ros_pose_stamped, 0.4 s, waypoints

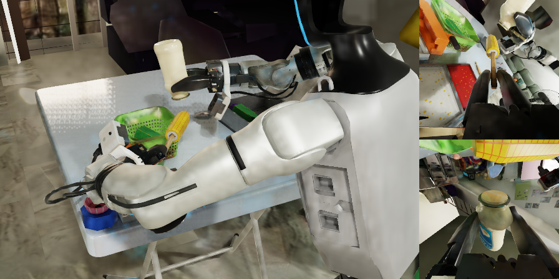R 401 -58 200, 67 74 -3, -73 67 13, 51. L 324 69 110, 22 -96 -19, -63 -29 72, 9. Camera -261 594 571, 58 -66 -48, -75 -66 0
right_pose: {position: {x: 0.4013, y: -0.0577, z: 0.2004}, orientation: {x: -0.248, y: 0.674, z: 0.321, w: 0.618}}
right_gripper: {position: 0.0510}
left_pose: {position: {x: 0.3242, y: 0.0695, z: 0.1095}, orientation: {x: 0.744, y: -0.199, z: 0.300, w: 0.563}}
left_gripper: {position: 0.0088}

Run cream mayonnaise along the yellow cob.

right_pose: {position: {x: 0.4077, y: -0.0770, z: 0.2111}, orientation: {x: -0.242, y: 0.680, z: 0.317, w: 0.616}}
right_gripper: {position: 0.0114}
left_pose: {position: {x: 0.3242, y: 0.0696, z: 0.1094}, orientation: {x: 0.744, y: -0.200, z: 0.300, w: 0.563}}
left_gripper: {position: 0.0000}
